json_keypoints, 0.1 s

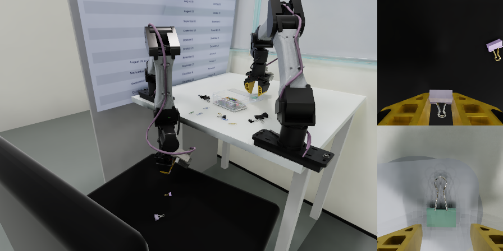R 347 10 30, 4 4 -100, 0 -100 -4, 43. L -124 81 -207, -1 -1 -100, -86 -51 2, 18. Camera -556 -500 330, 62 66 -43, 73 -69 0
{"right": {"points": [342.5, 5.2, 150.0, 347.1, 41.8, 31.5, 346.9, -21.6, 28.9]}, "left": {"points": [-123.0, 82.9, -86.9, -140.6, 71.5, -206.6, -107.5, 91.0, -207.2]}}

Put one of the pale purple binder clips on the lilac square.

{"right": {"points": [320.1, -8.4, 229.9, 332.8, 37.6, 115.3, 339.4, -25.2, 108.4]}, "left": {"points": [-135.0, 84.3, -12.7, -143.4, 80.2, -132.7, -126.2, 90.4, -132.6]}}
